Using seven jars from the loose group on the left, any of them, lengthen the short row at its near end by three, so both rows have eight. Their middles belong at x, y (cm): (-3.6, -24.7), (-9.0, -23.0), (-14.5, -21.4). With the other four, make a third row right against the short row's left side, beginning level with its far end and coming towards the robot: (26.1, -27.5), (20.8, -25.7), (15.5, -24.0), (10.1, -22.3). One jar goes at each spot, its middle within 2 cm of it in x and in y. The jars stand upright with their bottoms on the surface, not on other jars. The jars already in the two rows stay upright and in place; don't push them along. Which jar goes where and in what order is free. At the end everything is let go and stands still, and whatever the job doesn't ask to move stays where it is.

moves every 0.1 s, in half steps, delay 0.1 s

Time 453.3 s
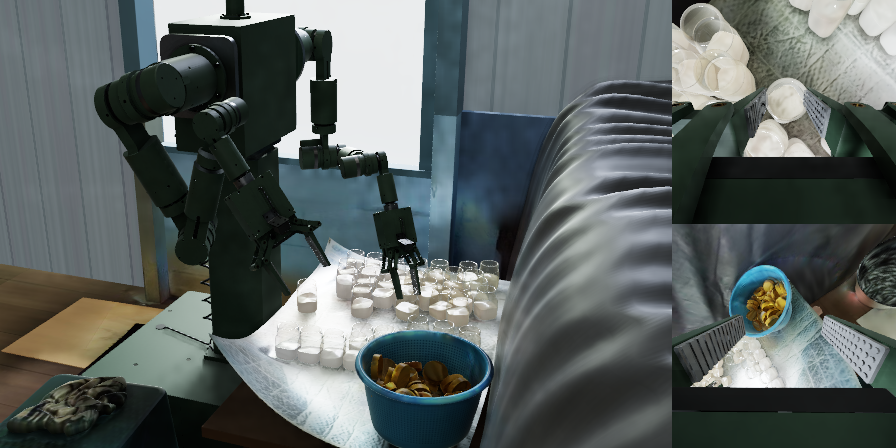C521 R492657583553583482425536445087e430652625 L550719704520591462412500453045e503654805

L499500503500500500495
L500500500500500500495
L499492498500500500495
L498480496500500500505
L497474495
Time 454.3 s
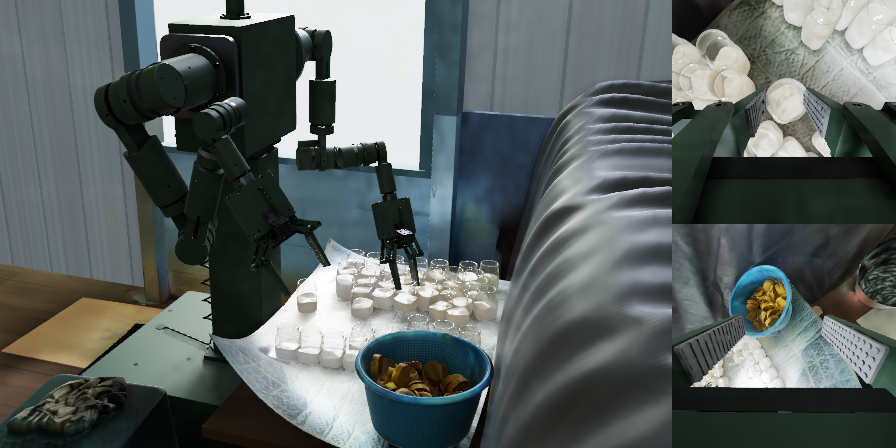C521 R492657583553583482425536445087e430652625 L549712703520591463412500453044e501654800

hold
hold
L497504486e499500489
L484510450501494502500e497496456
L467510411500488504500e496488420
L459500383499490503500e496480400
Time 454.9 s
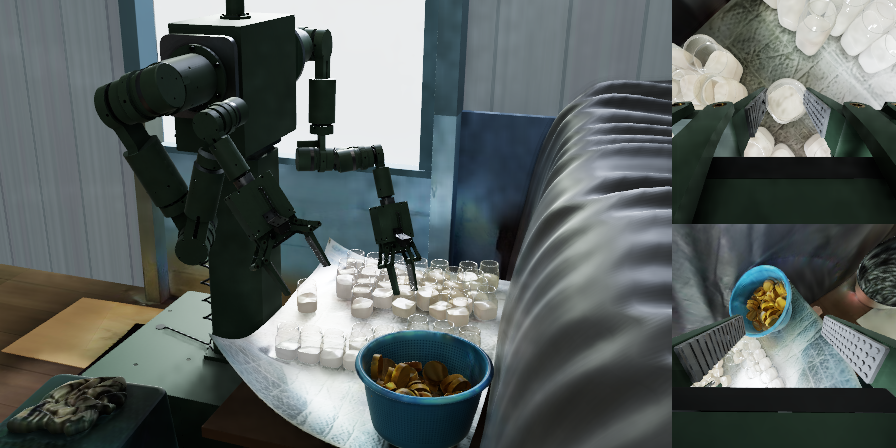C521 R492657583553583482425536445087e430652625 L546714695520591464413499450044e501653794

L459490379499492498500e494470396
L467480397500492496500e494470413
L480484434e496478443
L493492474e498492480
L498498496
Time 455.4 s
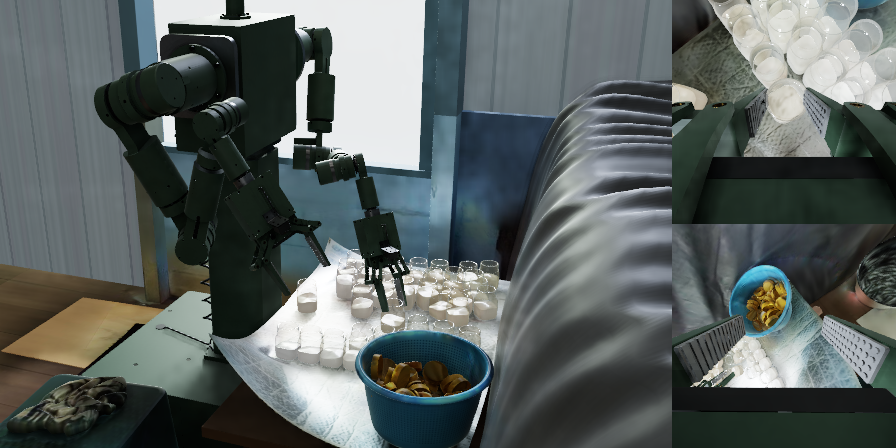C521 R492657583553583482425536445087e430652625 L538711671523591465417500445044e500647773

hold
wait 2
L501510493
L503518485
L504520482e472496481
L504520482e466498480
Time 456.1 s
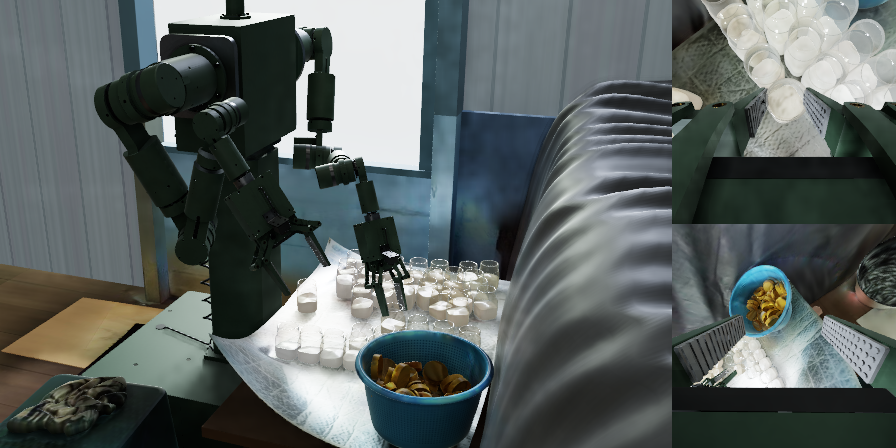C521 R492657583553583482425536445087e430652625 L539714668524591465417500445044e500646771

L498516488
L501512493
L502514495
L501510497e485502497
L500506500e482502496
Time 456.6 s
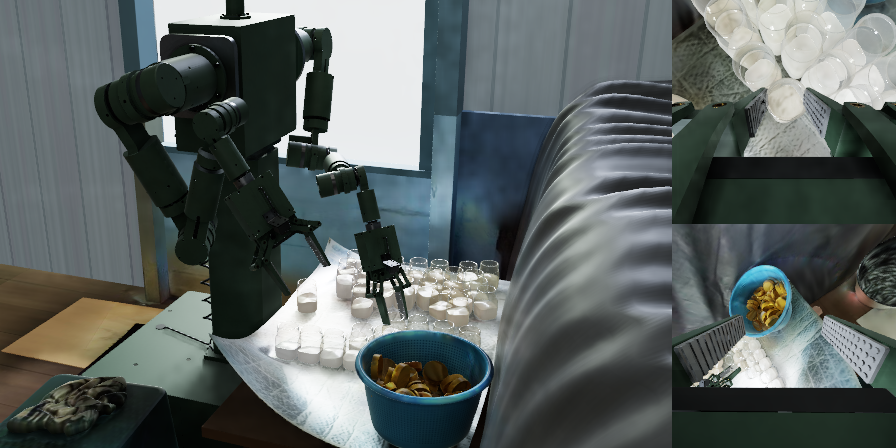C521 R492657583553583482425536445087e430652625 L539718666523591465417500445044e496645768

L497506499500498500514
L500502500500500500513
L500500500500500500510
hold
hold
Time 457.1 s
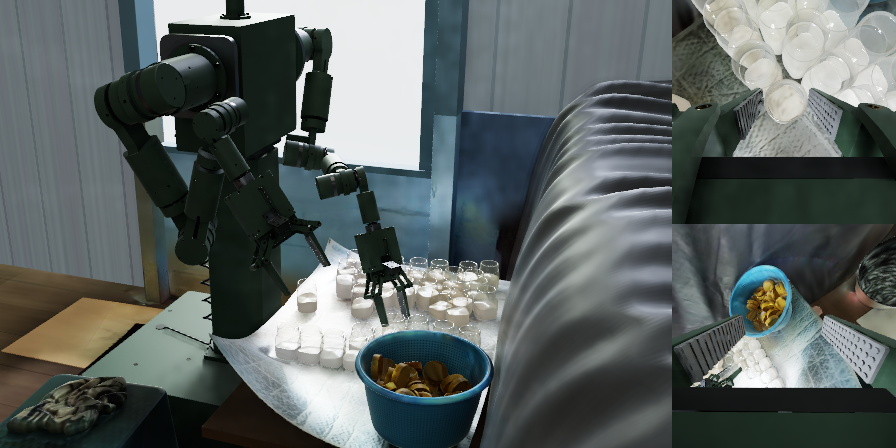C521 R492657583553583482425536445087e430652625 L539719666524591465417500444055e494645767

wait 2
L500488500
L500476500
L500472500
L500472500498500501508
L499472498498500501508
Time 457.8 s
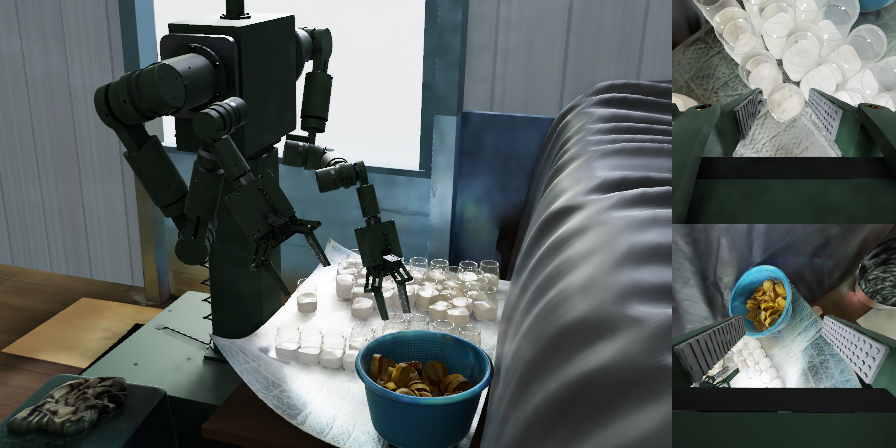C521 R492657583553583482425536445087e430652625 L539714666524591465417500444056e494645766

L499478498500500500507
L497478504
L497476511
L498484508
L499494503
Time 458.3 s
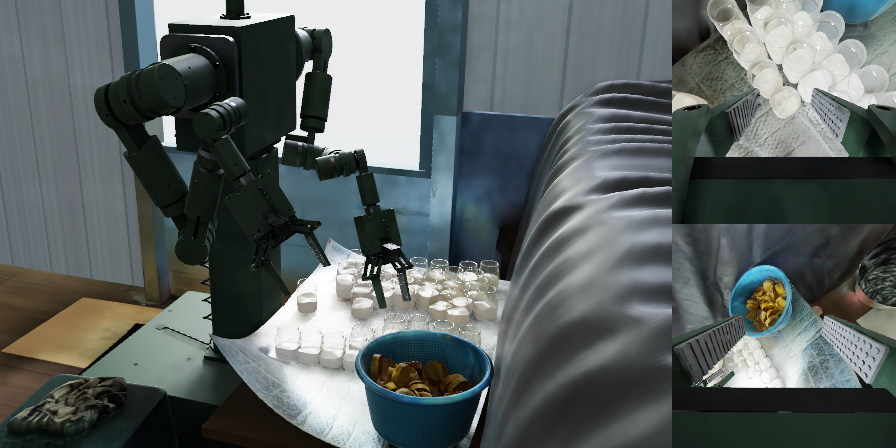C521 R492657583553583482425536445087e430652625 L538708667523591465417500444062e493645766

hold
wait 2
L499502503500504500500e502502504
L497508506502510499500e507504510
L493514513503516501500e516506516
L492518518504522503500e522508524
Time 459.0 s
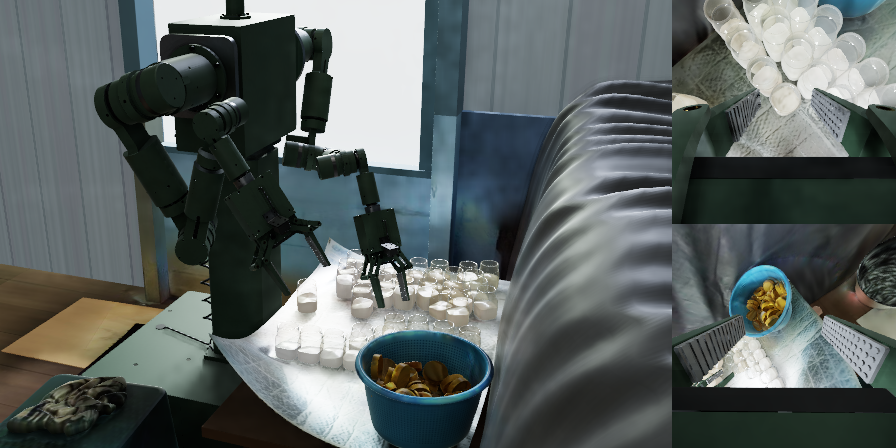C521 R492657583553583482425536445087e430652625 L537708668521591464414500449062e495646769

L491522525504528503500e529510532
L488524532504536503500e535510540
L486522537503540501500e541508546
L486520542503544501500e546506550
L484516545501546502500e548502551
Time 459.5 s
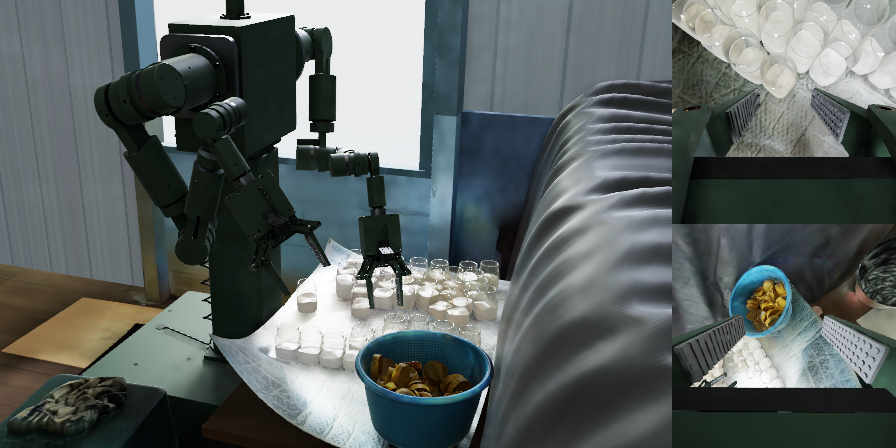C521 R492657583553583482425536445087e430652625 L533714676507592462402499480062e503648779

L481510549499548503500e551500556
L481504553497550504500e551494556
L482498555495548503500e550492559
L483494557494546501500e549488560
L479486557492546502500e548484556
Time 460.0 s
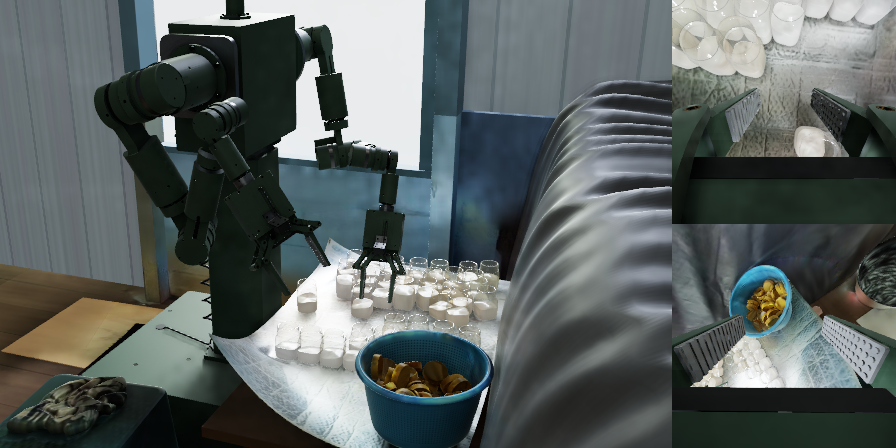C521 R492657583553583482425536445087e430652625 L527715690486591461404497528062e517647794

L481482553492542502500e544480551
L481480549492538502500e539480547
L483478544490534503500e535480543
L487478539492528502500e528480539
L490480533494522501500e522484529
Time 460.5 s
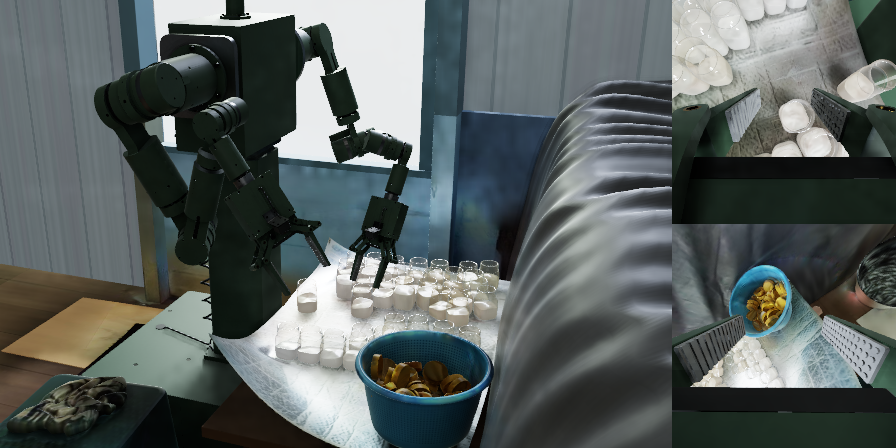C521 R492657583553583482425536445087e430652625 L520710703469587462421498562062e527642807

L490486524494516501500e515488524
L496492514496508500500e508494514
L498496505e504498503
hold
hold
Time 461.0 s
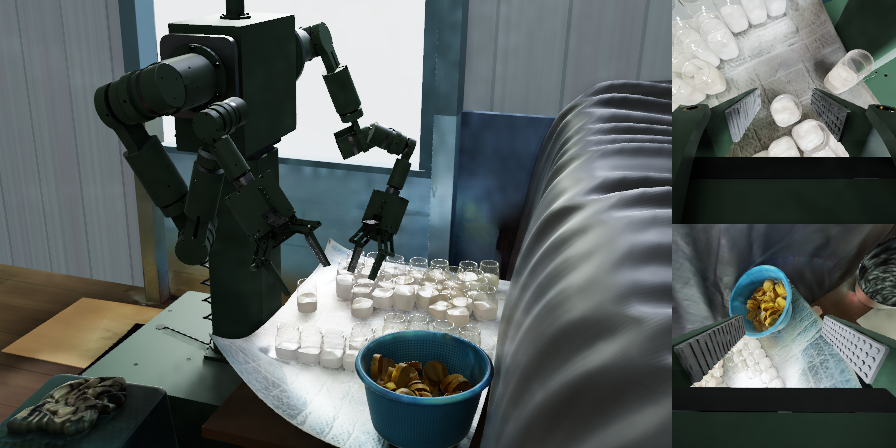C521 R492657583553583482425536445087e430652625 L519707708464586462428501570062e530640812

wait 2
L500512500
L500524500
L498528501e468522488
L498528501e460526485
L495526498
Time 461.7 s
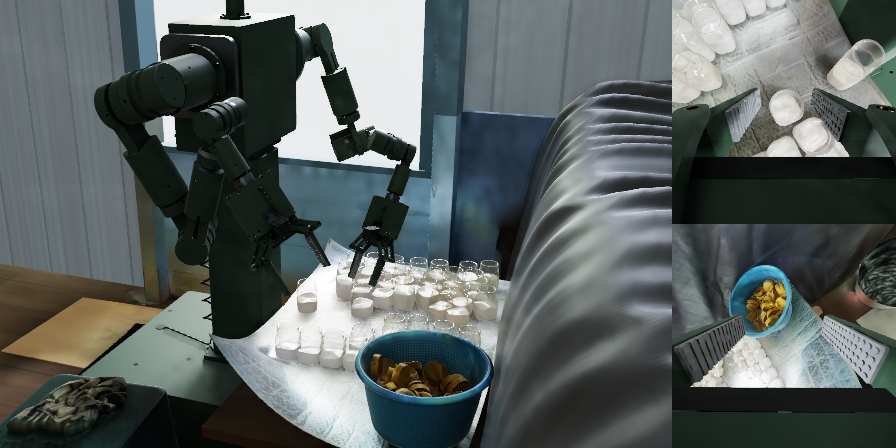C521 R492657583553583482425536445087e430652625 L519712708465586462428501570062e526643811

L496524500
L498522501
L498512501e478514489
L498510501e474514487
L497514499
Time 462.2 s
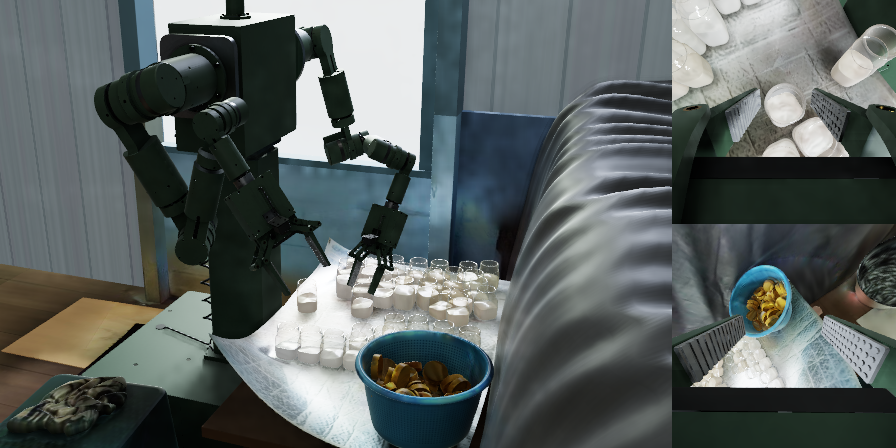C521 R492657583553583482425536445087e430652625 L518718708464586463428501569062e522646810

L500510500
L500504500500500500495
L500500500500500500495
L500500500500500500495
L500500500500500500489
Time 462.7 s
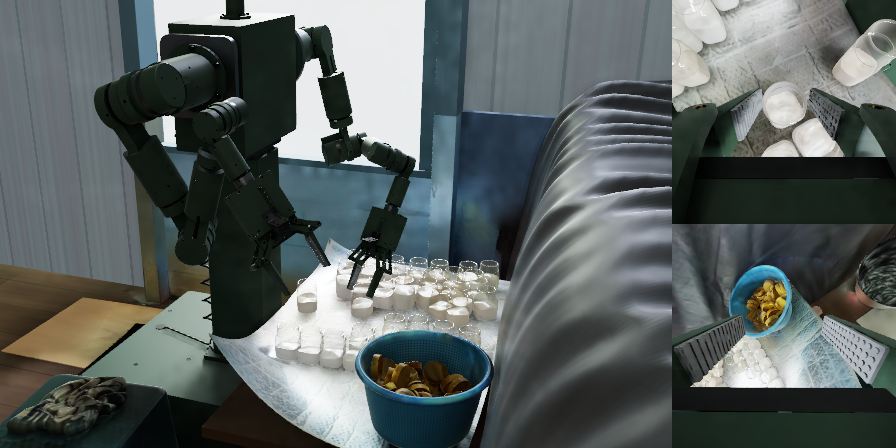C521 R492657583553583482425536445087e430652625 L518719708464586462428500569057e520647810

L500500500500500500489
L500500500500500500489
L500500500500500500489
L500500500500500500495
L500500500500500500495
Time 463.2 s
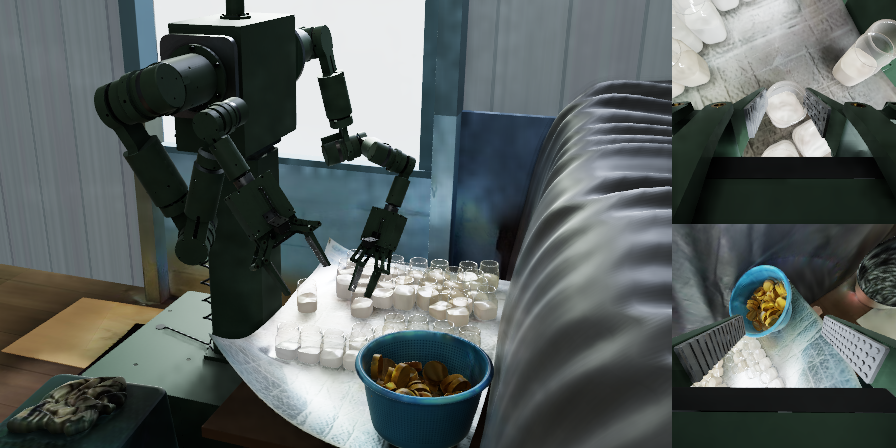C521 R492657583553583482425536445087e430652625 L518719708464585462428500569045e520647810

L501490497500500500495
L500480496500500500505
L501476493e494504485
L501474490e494504481
L498474488
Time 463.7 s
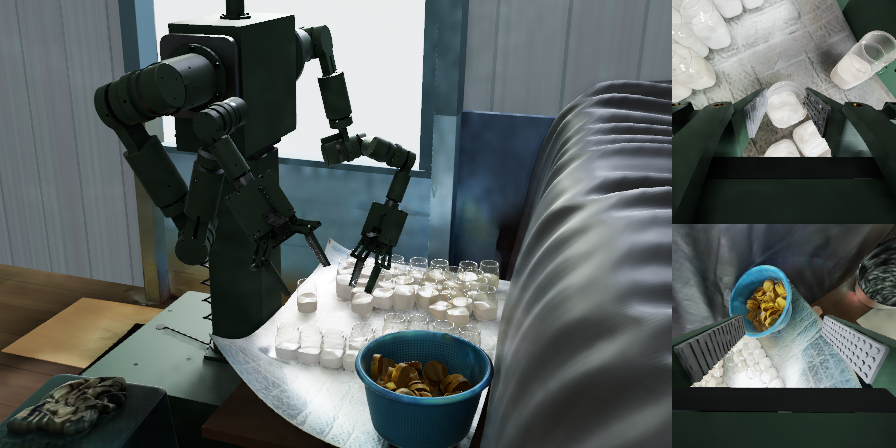C521 R492657583553583482425536445087e430652625 L518715707464586463428500569045e520647808

L499480489
L502490495
hold
hold
hold
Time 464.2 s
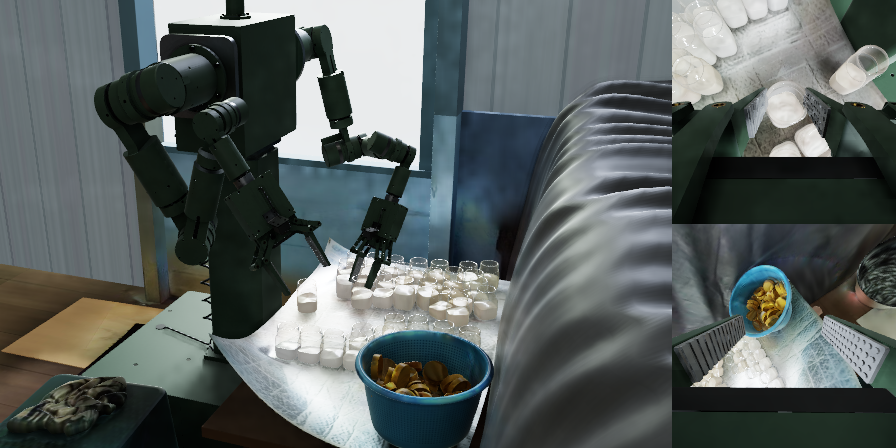C521 R492657583553583482425536445087e430652625 L518712706464585462428500569045e520646805

hold
L497502490501502502500e502498487
L489504463501504502500e504496461
L479506432498508501500e503492435
L468504408497512504500e503486410
L460500397499514503500e503474392
L457492396500516500500e500466391
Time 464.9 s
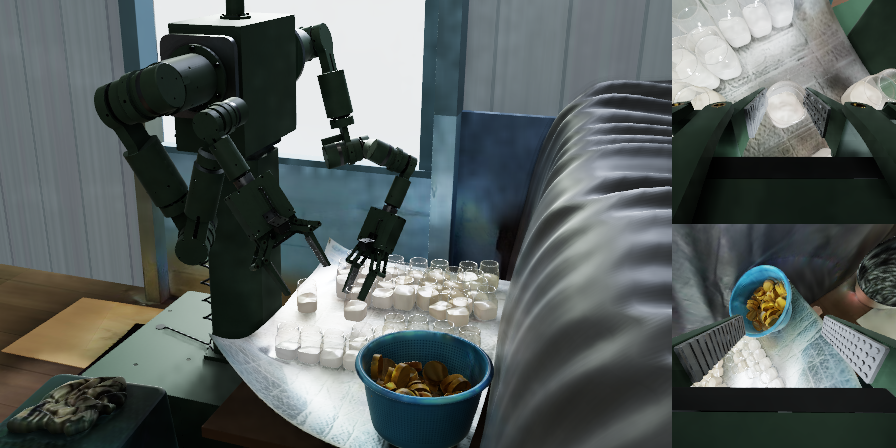C521 R492657583553583482425536445087e430652625 L513714690460585465433499574045e521644790

L457488403499518498500e497458394
L460484417498516496500e494458410
L468486440500512496500e492464431
L481490465501508497500e495476457
L492494486e498490483
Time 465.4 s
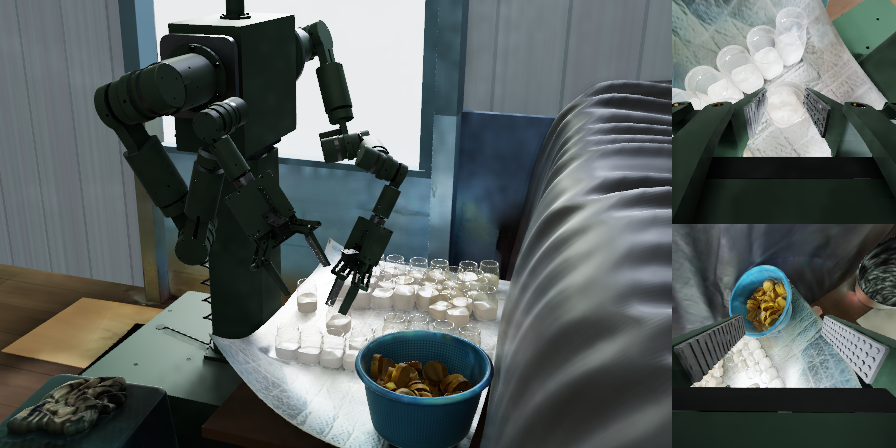C521 R492657583553583482425536445087e430652625 L502711669457586471444500583045e520635767

hold
hold
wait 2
L500506491
L500514479
L499514478
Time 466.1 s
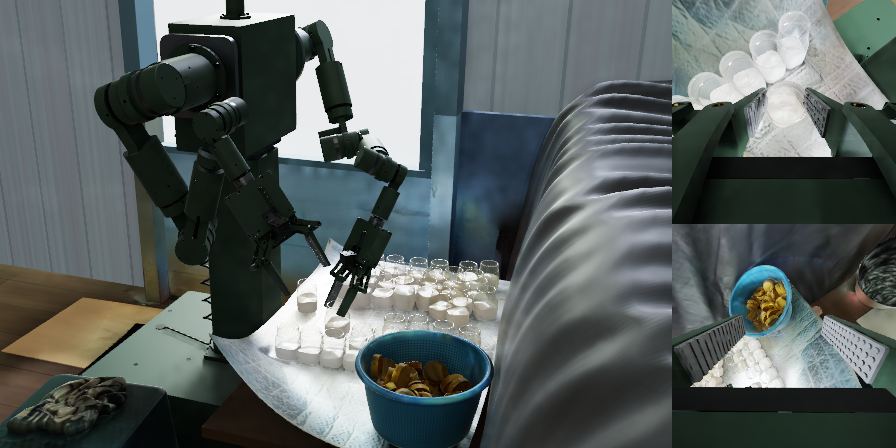C521 R492657583553583482425536445087e430652625 L502711667457586471445500583045e519633764

L499514478e478490471
L499514478e477488469
L494512476
L499514482
L500514487
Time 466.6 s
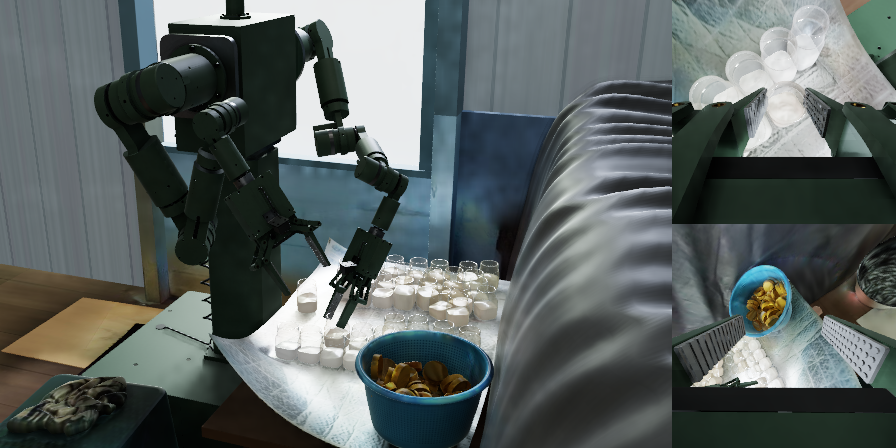C521 R492657583553583482425536445087e430652625 L502716660457586471445500583045e516628756

L499510494
L499506498
L500504500500500500514
L500502500500500500512
L501502502500500500510
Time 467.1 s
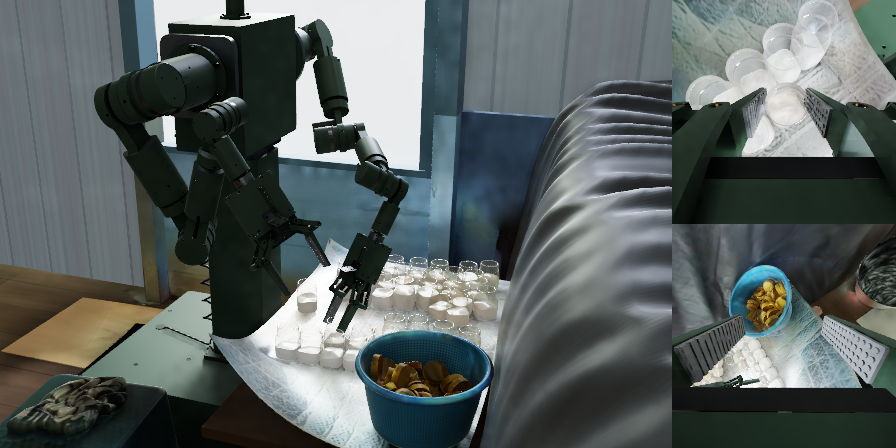C521 R492657583553583482425536445087e430652625 L502718659457586471445500583050e515626753

hold
hold
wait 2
L500488500
L500476500
L500472500
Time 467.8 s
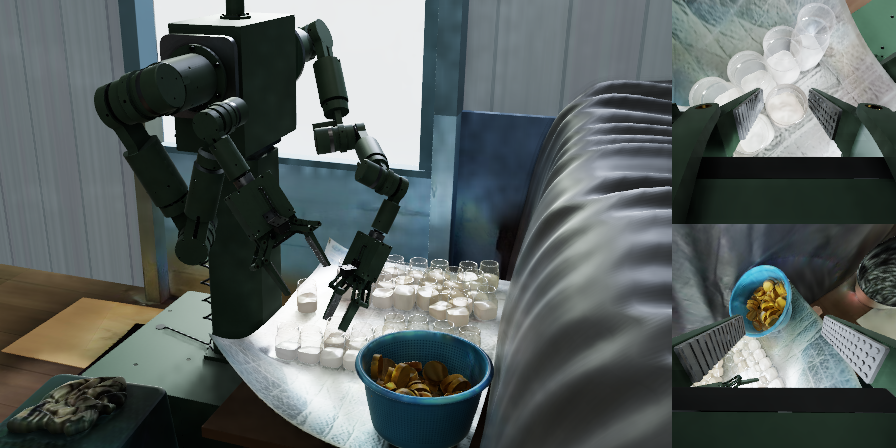C521 R492657583553583482425536445087e430652625 L502716659457586471445500583055e516627754

L500474500500498500509
L500474500500498500509
L500478500500500500507
L505480504
L509478509
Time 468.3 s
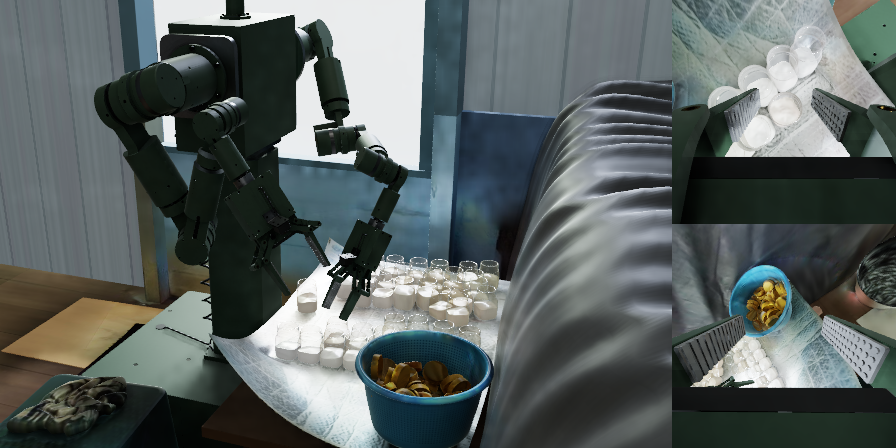C521 R492657583553583482425536445087e430652625 L502709659457586471444500583063e516628756

L507484508
L504494503
hold
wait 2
L511504512e507502508
L540518549503502501500e523510531
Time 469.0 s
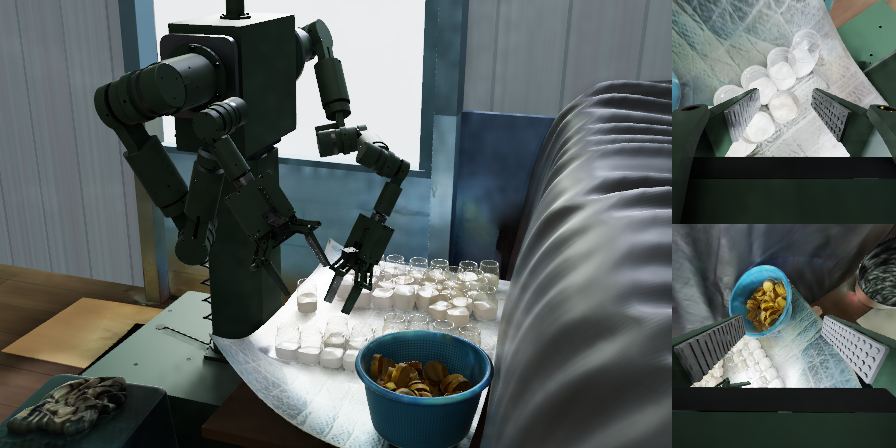C521 R492657583553583482425536445087e430652625 L503707661457586471444500583063e518629759

L574532594504504503500e543518559
L604532628504506503500e558520587
L619524652503506501500e565512603
L624510662500506500500e564506618
L623496663499506498500e558494616
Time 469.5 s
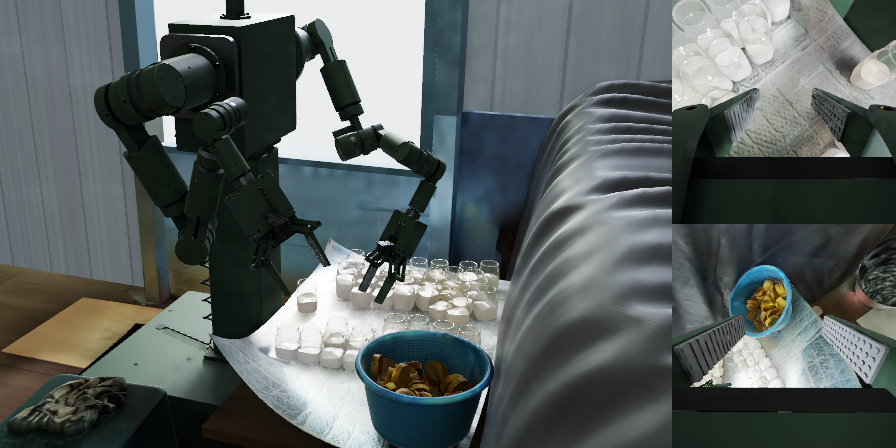C521 R492657583553583482425536445087e430652625 L527713692454585475449497586063e531632778

L603482640498506496500e546486602
L579478612498506496500e534484584
L548486567e519490551
L518494524e506496519
L503498505
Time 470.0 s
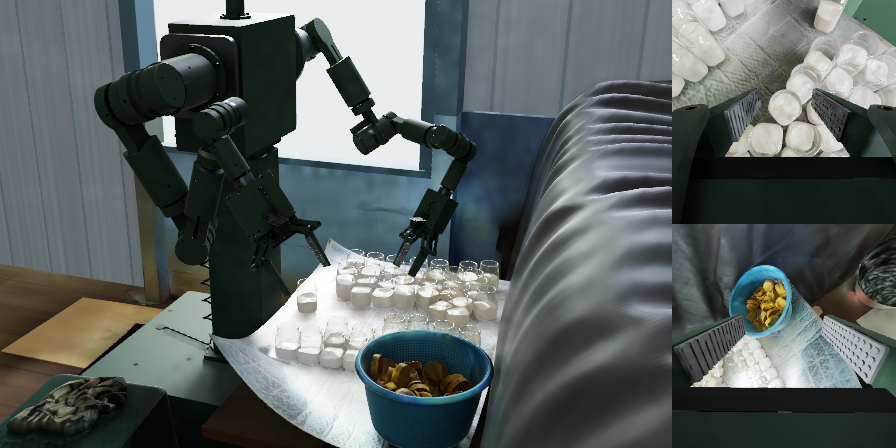C521 R492657583553583482425536445087e430652625 L547709721454586476453500588063e541630799

hold
hold
hold
L500512500
L499524498
L499528498
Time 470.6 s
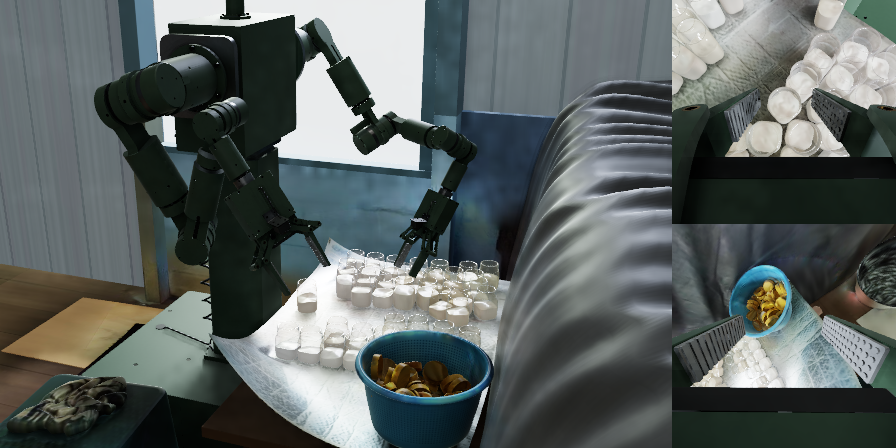C521 R492657583553583482425536445087e430652625 L548711721454586476453500588063e540630799

L500528500
L499526498
L499518498
L500514500
L500518500
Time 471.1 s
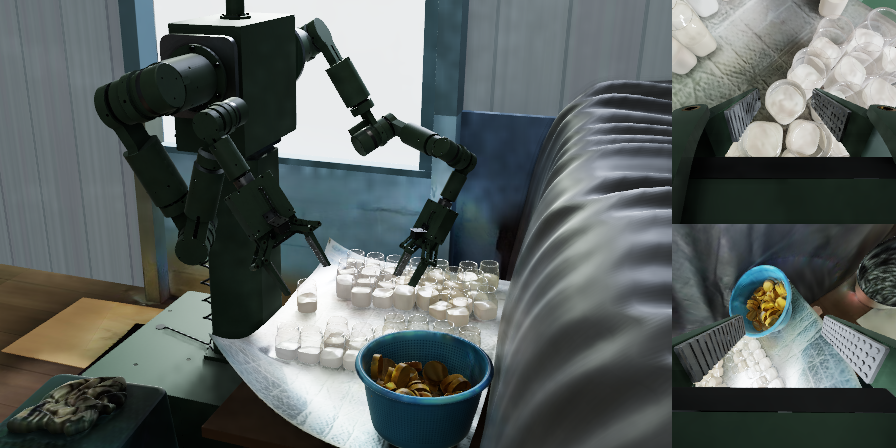C521 R492657583553583482425536445087e430652625 L548717721454586476453500588063e540631798

L500510500498500501495
L500502500498500501495
L500500500500500500495
L500500500500500500489
L500500500500500500489
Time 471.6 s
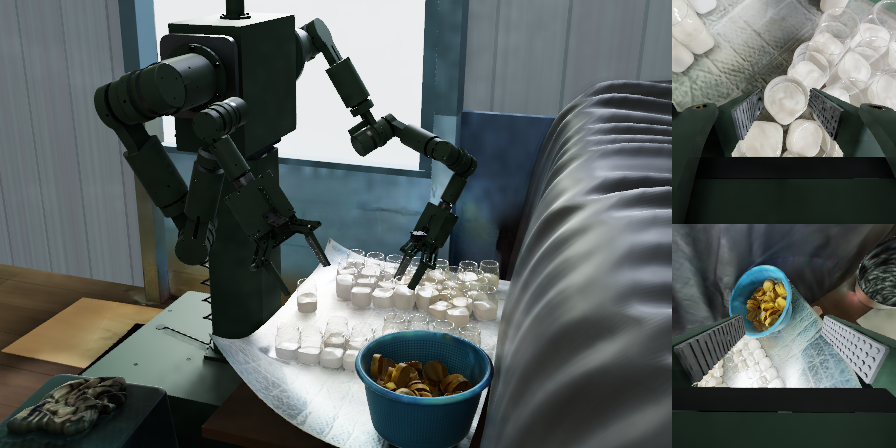C521 R492657583553583482425536445087e430652625 L548719721454585476453500588056e539631797

L500500500499500498489
L500500500499500498489
L498500501500500500495
L500500500500500500495
L501490493500500500495
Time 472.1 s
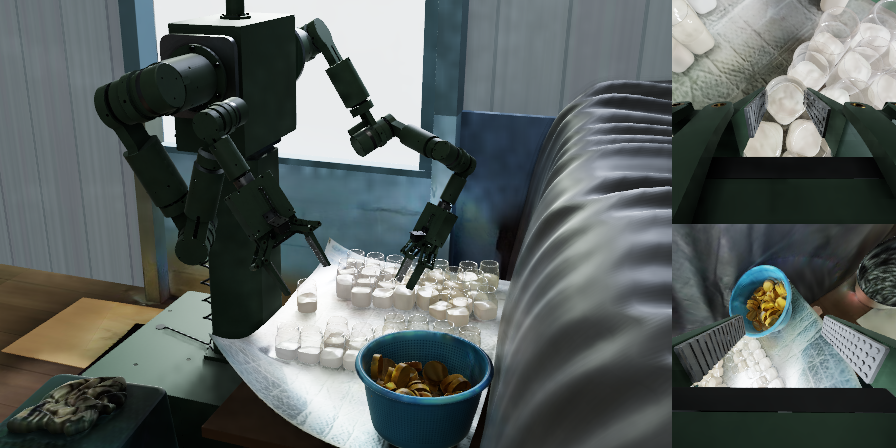C521 R492657583553583482425536445087e430652625 L548719721454585475453500588045e539631798

L499480485500500500505
L501486488
L501488488
L499482482
L500480479
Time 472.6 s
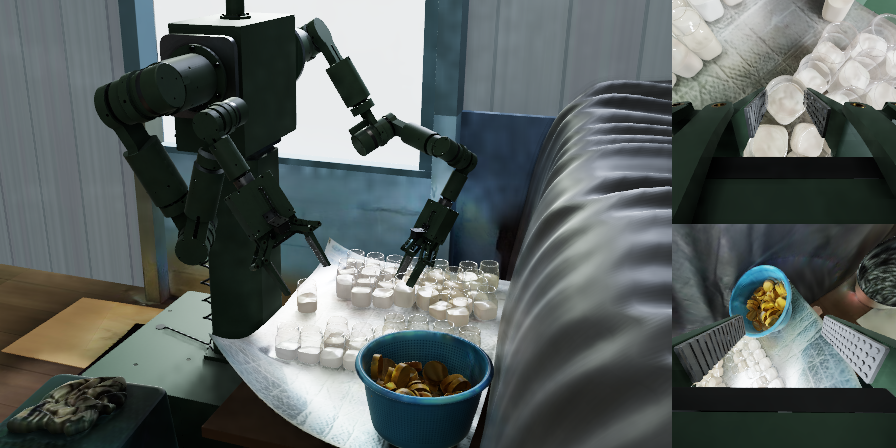C521 R492657583553583482425536445087e430652625 L548715718454585476453500588045e540630796

L500480479
L500480479
L501486488
L501486488
L499482482
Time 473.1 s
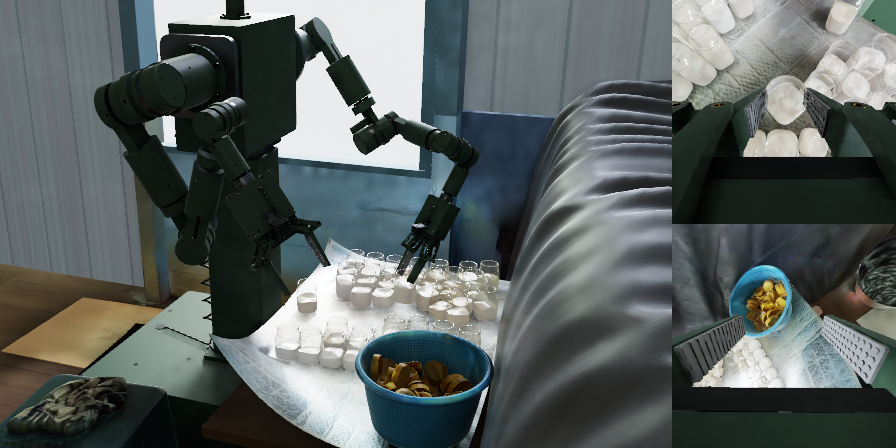C521 R492657583553583482425536445087e430652625 L547711713454585476453500588045e541628792

L498480480
L499480482
L501480481
L500488487
L500496496
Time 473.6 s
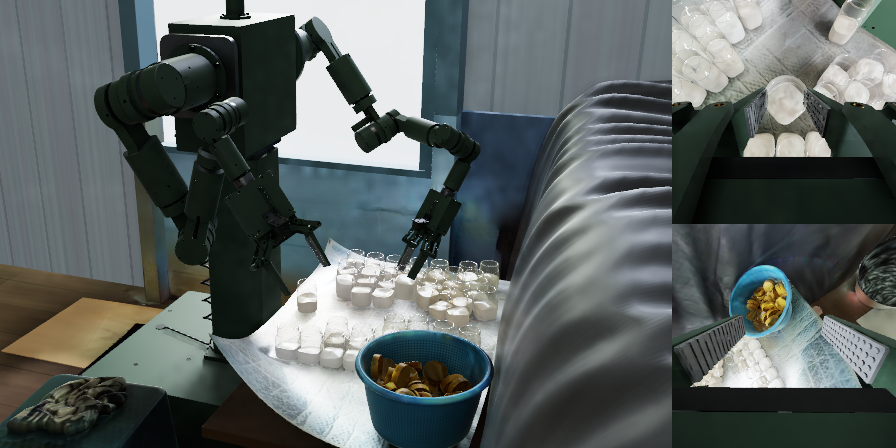C521 R492657583553583482425536445087e430652625 L547706709454585475453500588045e541627789

hold
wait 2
L474510487502502499500e489508488
L408534452507504501500e458530461
L330544408510504501500e423550433
L280528376e394554418
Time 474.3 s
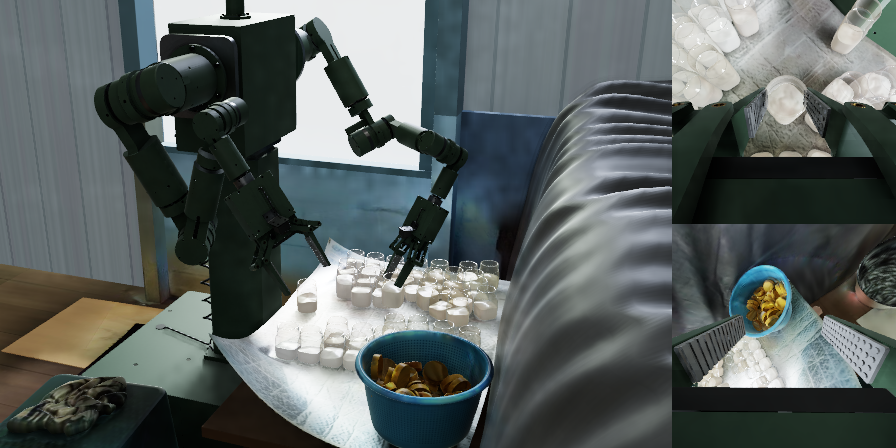C521 R492657583553583482425536445087e430652625 L533710701454587480454497589045e535630783

L275492362496502500500e387544422
L309466378489498501500e399528436
L380466422490496503500e434516463
L453484471e474504487
L490496494
